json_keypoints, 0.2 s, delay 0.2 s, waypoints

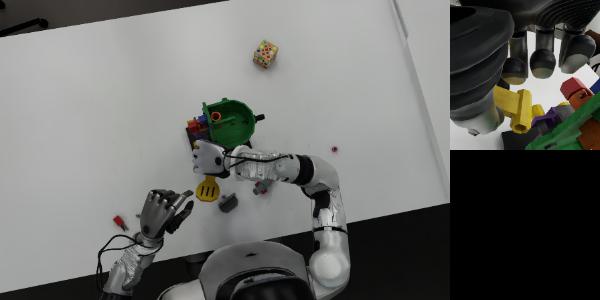R 268 45 193, 16 -10 -98, -28 -96 5, 21, tips -8 -81 132, -9 -115 132, 2 -77 89, 16 -82 84, 33 -86 75. L 197 103 226, 37 -85 -38, 56 -12 82, 24, tips -5 77 133, -7 115 132, 3 80 84, 18 83 80, 32 84 73. Camera 136 38 864, 24 -4 -97, -17 -99 0
{"right": {"points": [249.1, 57.1, 310.5, 274.3, 64.8, 191.6, 262.5, 25.2, 193.7], "thumb": [-7.5, -81.0, 131.6], "index": [-9.0, -115.5, 131.6], "middle": [2.3, -77.4, 89.0], "ring": [16.2, -81.6, 83.8], "little": [32.9, -86.5, 74.9]}, "left": {"points": [152.7, 205.4, 272.0, 209.2, 100.7, 244.4, 184.1, 106.3, 208.1], "thumb": [-5.1, 77.0, 133.4], "index": [-6.7, 114.7, 132.1], "middle": [3.4, 79.6, 83.9], "ring": [17.8, 83.0, 80.2], "little": [32.0, 83.8, 73.4]}}

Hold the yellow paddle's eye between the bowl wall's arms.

{"right": {"points": [247.7, 59.2, 310.3, 271.1, 59.1, 191.9, 264.1, 35.3, 193.2], "thumb": [-7.6, -80.8, 131.8], "ring": [16.1, -81.6, 83.7]}, "left": {"points": [153.8, 205.7, 271.9, 209.2, 101.0, 243.3, 185.2, 106.3, 208.8], "thumb": [-5.2, 76.9, 133.4], "ring": [17.8, 83.0, 80.1]}}
